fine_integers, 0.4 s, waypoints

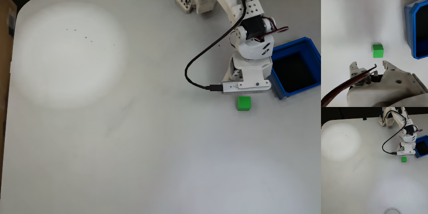R 264 55 70, 33 7 -94, 8 99 10, 47. Camera 508 -116 718, -33 0 -95, 9 100 -3
26351,5468,7049,1304,28035,1174,4670

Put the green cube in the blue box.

27453,6879,5241,1569,29589,598,4609
